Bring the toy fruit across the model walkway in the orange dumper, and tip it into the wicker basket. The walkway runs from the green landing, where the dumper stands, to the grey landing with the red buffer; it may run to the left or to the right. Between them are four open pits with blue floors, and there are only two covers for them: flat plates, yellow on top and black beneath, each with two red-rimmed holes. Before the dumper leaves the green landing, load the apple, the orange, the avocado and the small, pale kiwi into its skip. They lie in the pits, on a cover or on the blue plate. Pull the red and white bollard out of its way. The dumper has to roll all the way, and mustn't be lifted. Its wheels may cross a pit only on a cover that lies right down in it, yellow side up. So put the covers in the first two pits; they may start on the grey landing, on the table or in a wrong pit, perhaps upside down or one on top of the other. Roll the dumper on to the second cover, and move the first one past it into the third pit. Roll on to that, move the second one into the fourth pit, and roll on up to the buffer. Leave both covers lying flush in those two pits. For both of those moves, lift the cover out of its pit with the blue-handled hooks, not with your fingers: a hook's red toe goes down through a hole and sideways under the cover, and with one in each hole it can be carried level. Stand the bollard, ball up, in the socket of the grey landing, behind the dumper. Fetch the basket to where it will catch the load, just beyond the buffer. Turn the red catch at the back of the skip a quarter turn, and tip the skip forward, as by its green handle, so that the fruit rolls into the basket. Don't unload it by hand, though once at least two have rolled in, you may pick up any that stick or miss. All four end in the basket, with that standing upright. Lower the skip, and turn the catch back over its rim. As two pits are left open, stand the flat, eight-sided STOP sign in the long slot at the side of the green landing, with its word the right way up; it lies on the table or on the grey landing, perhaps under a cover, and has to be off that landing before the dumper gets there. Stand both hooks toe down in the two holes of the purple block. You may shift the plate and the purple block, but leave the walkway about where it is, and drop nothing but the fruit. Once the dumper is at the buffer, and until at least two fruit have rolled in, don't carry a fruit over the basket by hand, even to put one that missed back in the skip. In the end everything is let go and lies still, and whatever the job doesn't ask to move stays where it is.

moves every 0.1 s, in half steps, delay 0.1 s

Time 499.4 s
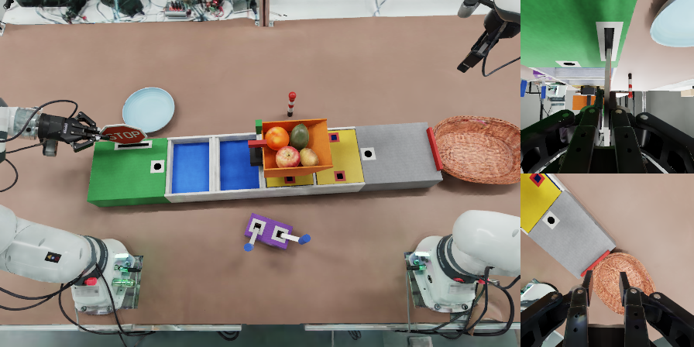C570 R627661383500600500563500578032e625586264 L375715363586550505494500600005e361590296

hold
hold
hold
hold
hold
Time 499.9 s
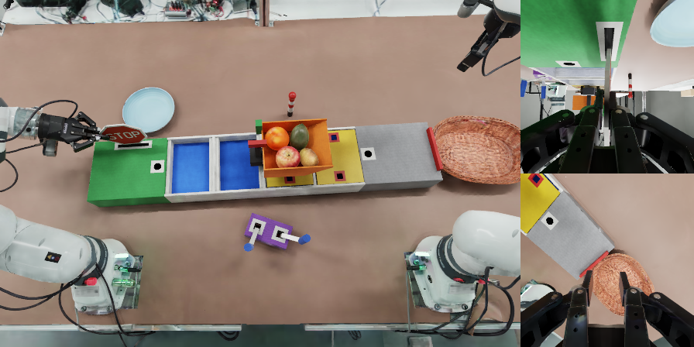C570 R627661384500600500563499578032e625586264 L375715363586550505494500600005e361590296

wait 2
L500504500498502500495
L498508500496504500495
L496512498494506500495
L494516500494508500495
L494516500494508500495
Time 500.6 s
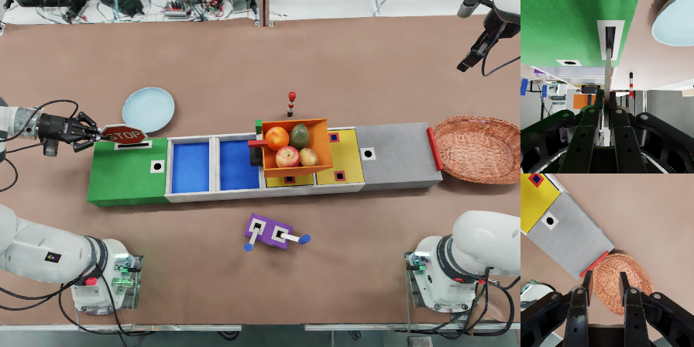C570 R627661384500600501563499578032e625586263 L375715362587549504495502600005e362590297

L494514500496506500495
L494512500
L496508500
L496504500
hold
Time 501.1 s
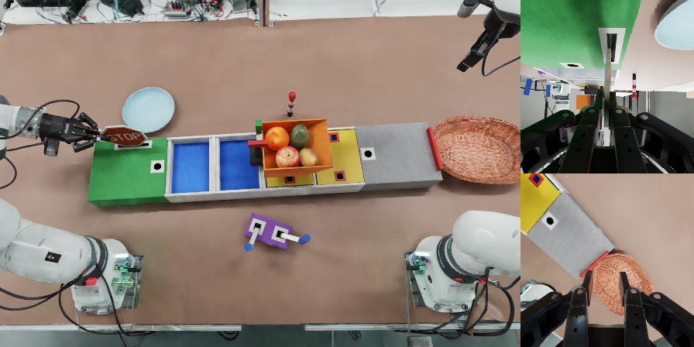C570 R627661384500600501563499578032e625586263 L375717362587549501497503600005e363591301

hold
hold
hold
hold
L498502498
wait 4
L500508498
L500514498
L500512498
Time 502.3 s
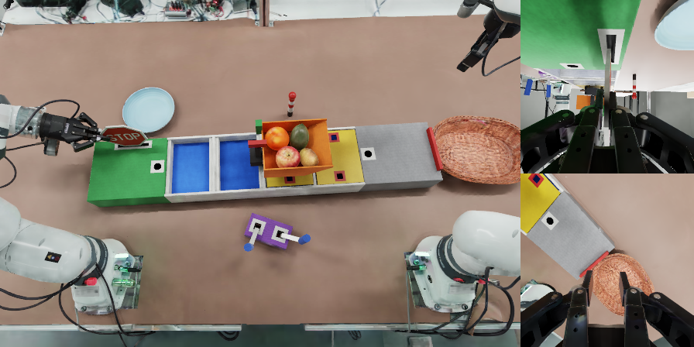C570 R627661384500600501563499578032e625586263 L374717362587549500498503600005e363592302

L498516500
L500516502
L500520504
L500526504
L500526504
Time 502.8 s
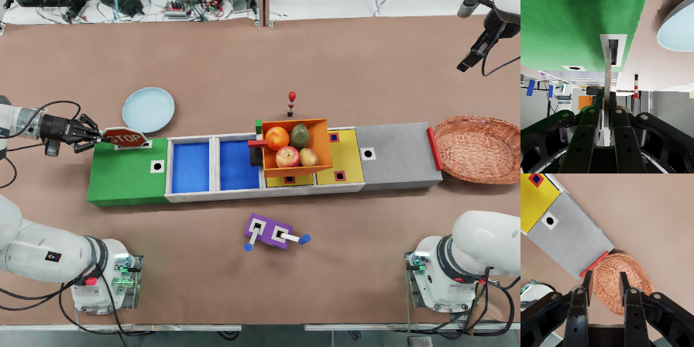C570 R627661384500600501563499578032e625586263 L374718362587549500499503600005e363593303

L500526504
L502526504
L502526504
L502526504
L500526502
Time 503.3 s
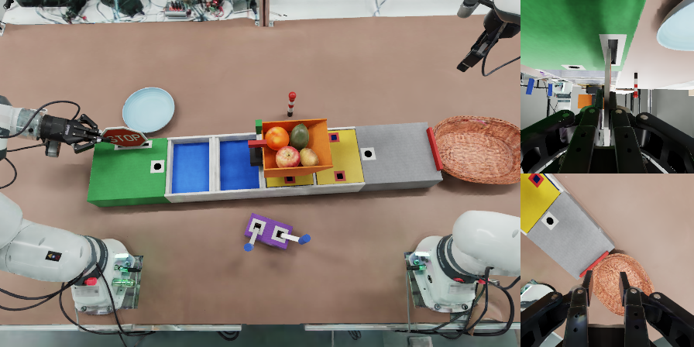C570 R627661384500600501563499578032e625586263 L374718362588547500499503600005e363593304

L500526502
L500526502
L500526502
L500526502
L500526502
L500526502
L500526502
L500526502500500506495
L500526502500500506495
L500526502500500506495
L500526502498500506495
L500526502498500506495
L500526502498500506495
L500526502498500506495
L500526502498500506495
L500526502498498506495
L500526502498498506495
L500516502498498506495
L500508502498498506495
L500500502498498506495
L500492502498498506495
L500484502498498506495
L500476502498498506495
L500476500498498506495
L502474498
L504474496
L504474496
L504474496
L504474496
L504474494
L504474494
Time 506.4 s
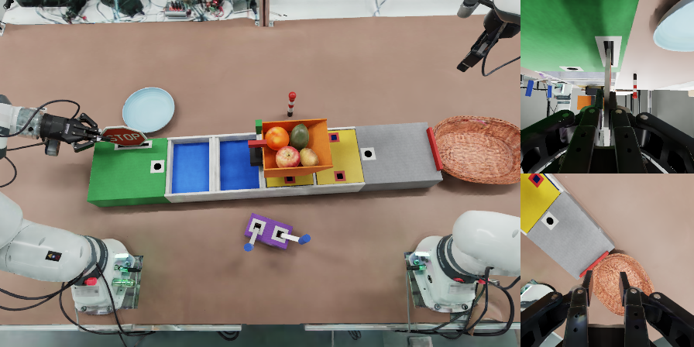C570 R627661384500600501563499578032e625586263 L373719363587549500499503600005e363593304

L506474496
L506474496
L506476496
L506478496
L506478496
L506478496
L506478496
L506478496
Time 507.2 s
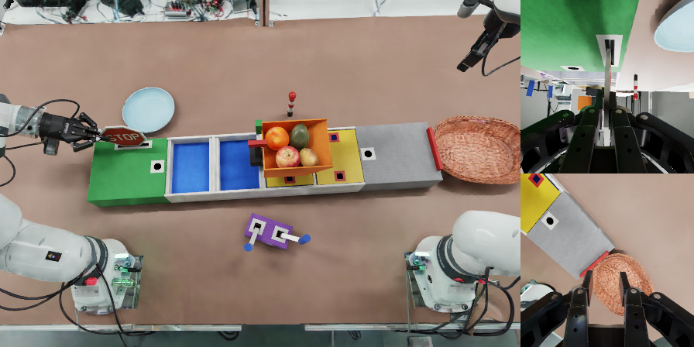C570 R627661384500600501563499578032e625586263 L373718363587550499499504600005e363592303

L506478496
L506482496
L504488496
L502494496
hold
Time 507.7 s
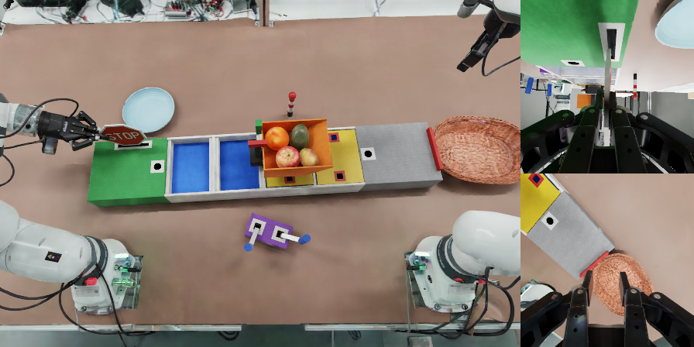C570 R627661384500600501563499578032e625586263 L374715362587550500498504600005e362591299

hold
L498504502
L498504502
L496504502
L496504502
L496504502
L496504502
L498504502
L498504502
L498504502
L498504502
L498504502
L498504502
L498504502
L498504502
L498504502
L498504502
L498504502
L498510502
L498518502
L498524502
L498528502
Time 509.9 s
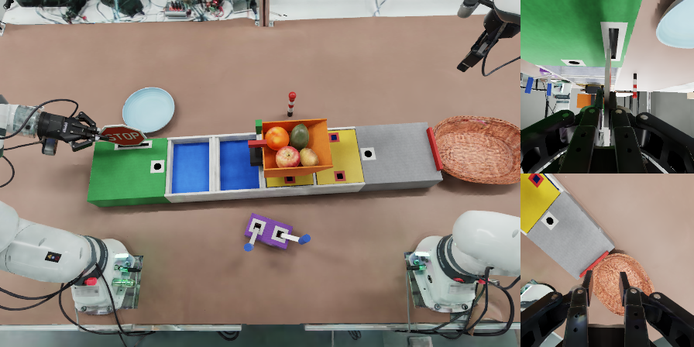C570 R627661384500600501563499578032e625586263 L374716362587550500497505600005e362591299

L498524506
L500522508
L502522510
L504524512506500498495
L504528510506500498495
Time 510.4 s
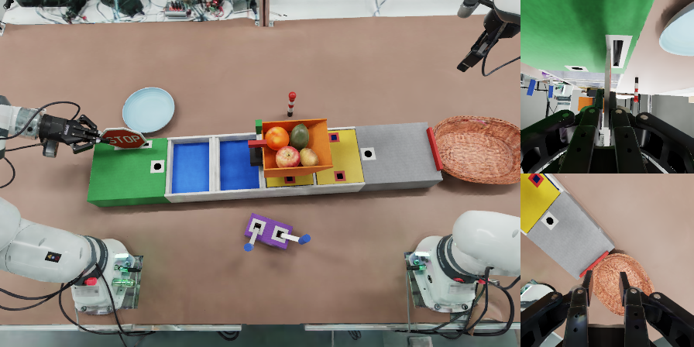C570 R627661384500600501563499578032e625586263 L374718361586550499498506600005e363592302

L504528510
L502526510
L502526510
L502526508
L502526508
L502526508
L502526508
L502526508
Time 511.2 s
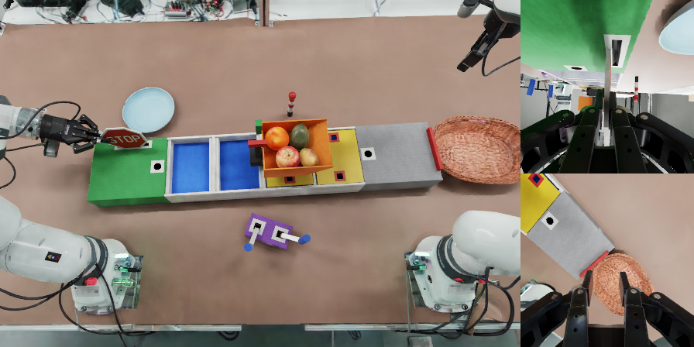C570 R627661384500600501563499578032e625586263 L374718361587550499498505600005e363592302

L500526506
L500526506
L498526506
L498526506
L498526506
L498526506
L498526504
L498526504
L498526504
L498526504
L498526504
L498526504
L498526504
L498526504
L498526504
L498518504
L498510504
L498502504
L498492504
L498484504
L498476504
L500476504
L502476502
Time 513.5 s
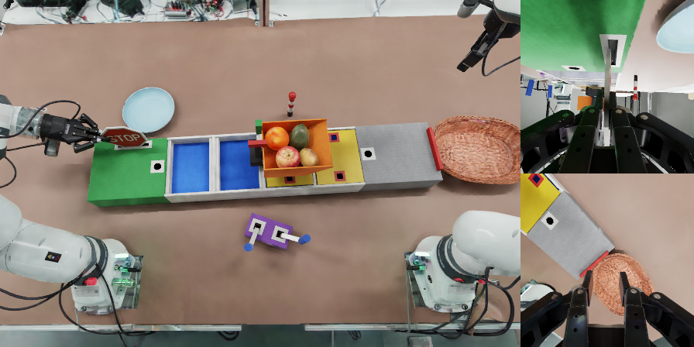C570 R627661384500600501563499578032e625586263 L374718362587550500498504600005e363592303

L502476498
L504476498
L504476496
L504476496
L504476496
L504476496
L504476496
L504478498
L504480498
L504488496
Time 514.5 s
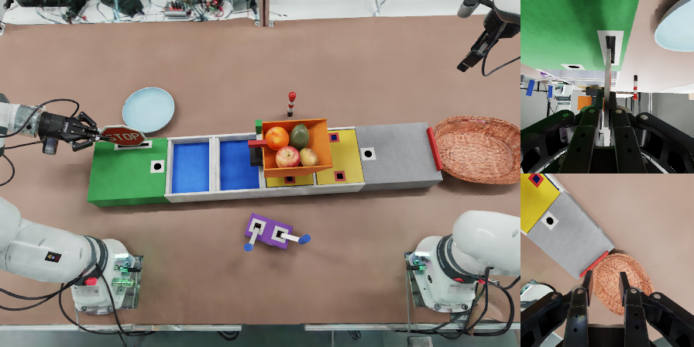C570 R627661384500600501563499578032e625586263 L374716363587550500498503600005e363592301

L504494494
L504498492
L504500494
L504500494
L504500494
L504500494
L504500494
L504498496
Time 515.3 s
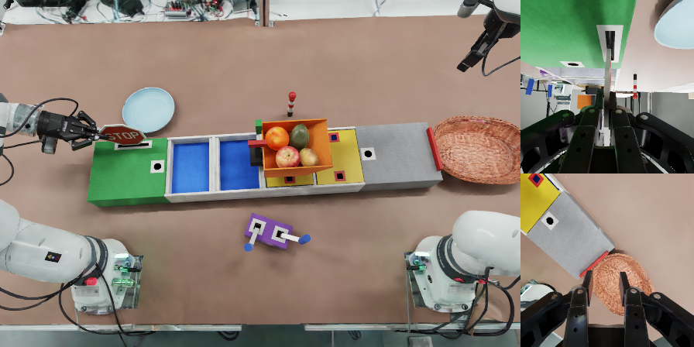C570 R627661384500600501563499578032e625586263 L374716363587550500498503600005e362591300

L502498498
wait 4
L500502502
L500506504
L500510506
L500512510
L500512510
L500512510
L500512510
L498512508
L498512508
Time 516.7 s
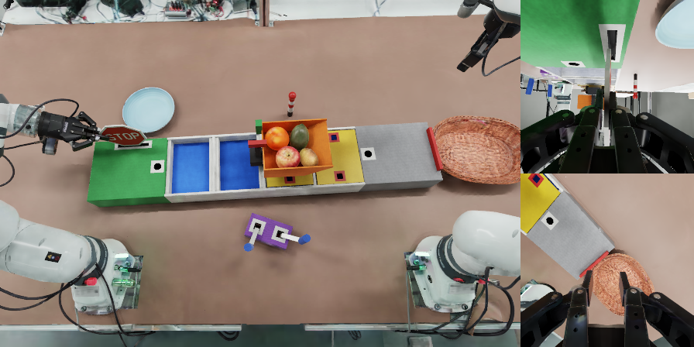C570 R627661384500600500563499578032e625586263 L374716362587550500498503600005e362591300

L498512508
L496512508
L496512508
L496512508
L496510508
L496508510
L496508508
L496506508
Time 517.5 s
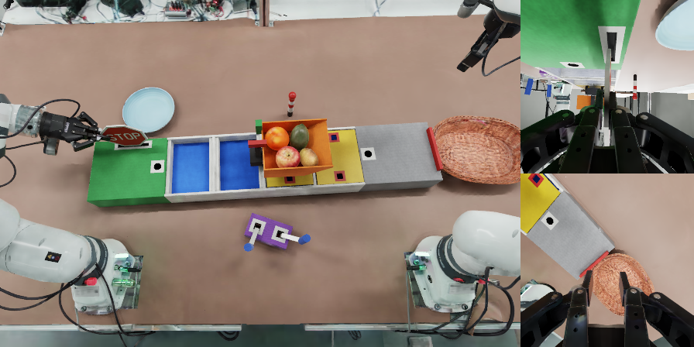C570 R627661384500600500563499578032e625586263 L375717363587550500498504600005e362591301

L496504506
L494504506
L494504506
L494504506
L494504506
L494504506
L496504504
L498502502
hold
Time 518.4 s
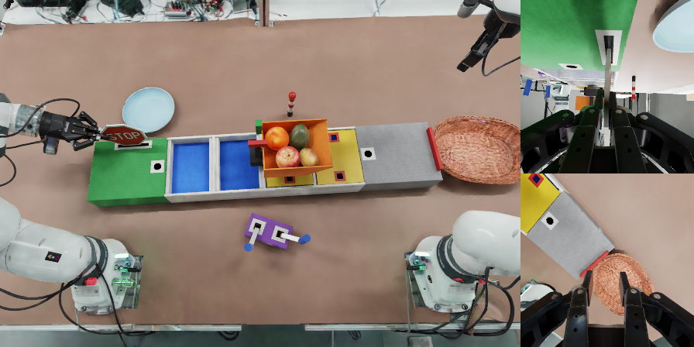C570 R627661384500600500563499578032e625586263 L374717363586551500497504600005e363592301

hold
hold
hold
hold
hold
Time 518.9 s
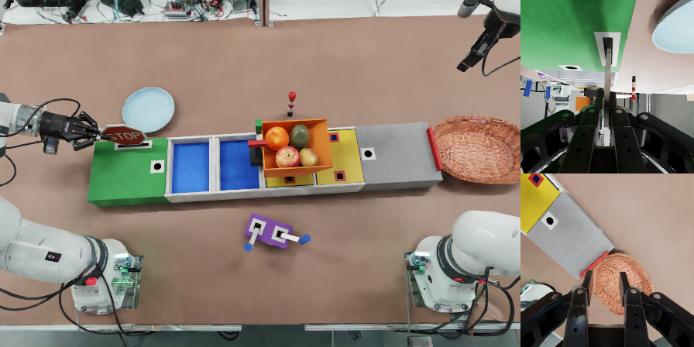C570 R627661384500600500563499578032e625586263 L374717364586550500498504600005e363592302

hold
hold
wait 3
L500508500
L500514500
L500512500
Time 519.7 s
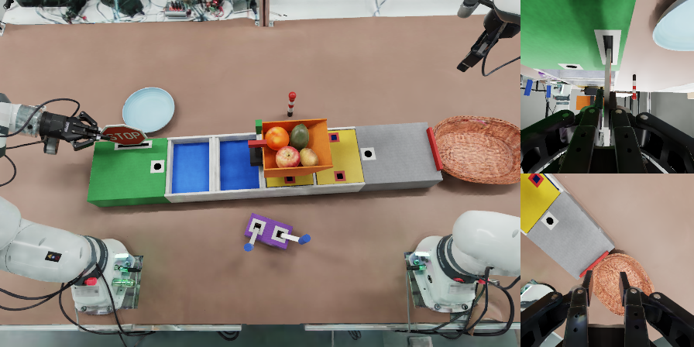C570 R627661384500600500563499578032e625586263 L374717363587550500498503600005e363592302

L500516500
L500516500
L498518502
L498520502
L498514500
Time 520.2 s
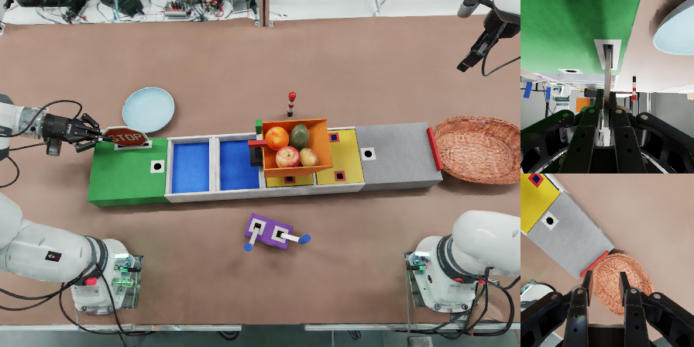C570 R627661384500600500563499578032e625586263 L374720363587550500498503600005e363593305

L498510500
hold
hold
hold
L500504502
